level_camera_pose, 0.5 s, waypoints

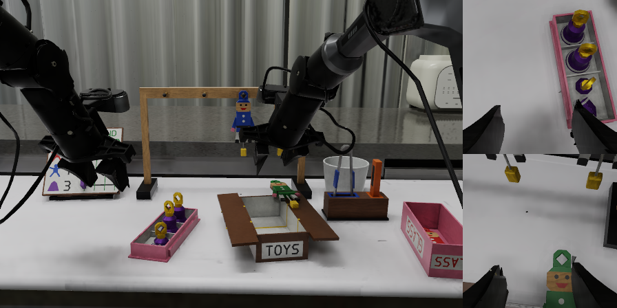R 74 214 789, -24 76 61, 96 11 25, 50. L -194 206 632, 21 85 49, 92 -1 -39, 50. Camera 323, 0 25 97, 100 0 0
R518553447476576561596511525050 L451551408521585549592499461050

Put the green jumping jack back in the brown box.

R522556445486585550598505520050
